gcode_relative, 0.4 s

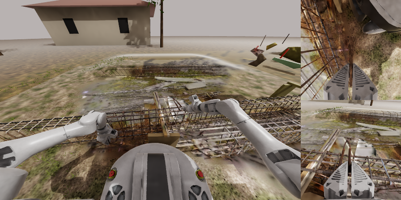R 635 -286 411, 69 17 -70, 25 -97 0, 12. L 368 385 268, 1 14 -99, -99 14 0, 11. Base. Camera 41 25 985, 78 1 -62, 0 -100 -1

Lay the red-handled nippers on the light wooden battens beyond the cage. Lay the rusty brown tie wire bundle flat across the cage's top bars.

T1 G91 G1 X36.7 Y55.0 Z-1.3 A-0.1 B0.1 C-1.6 S0.0
T2 G91 G1 X9.7 Y-23.8 Z93.9 A-0.7 B1.5 C-21.7 S0.0
